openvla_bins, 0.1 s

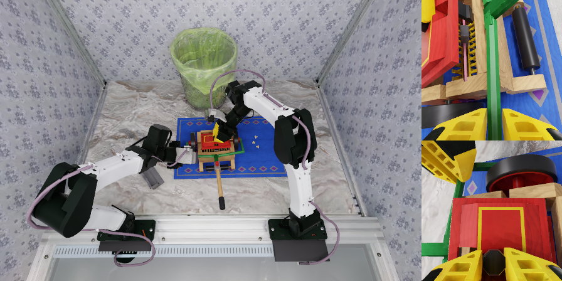R 23 -15 862, -60 65 46, -7 -62 78, 17. L -79 61 853, 70 10 71, -3 99 -10, 11. Camera 853, -1 -50 -87

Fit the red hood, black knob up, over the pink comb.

128 128 128 128 128 128 0 128 128 128 128 128 128 0
